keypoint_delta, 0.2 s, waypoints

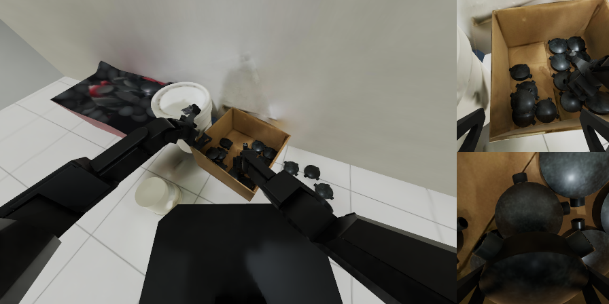R 84 696 311, 0 99 14, 100 0 -1, 89. L -119 425 347, 50 70 51, 70 1 -71, 99. Base. Camera 797, -1 86 51, 100 1 0

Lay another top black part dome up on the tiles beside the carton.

R506471505546500514464497512 L500500500503500497497500503 B500500500
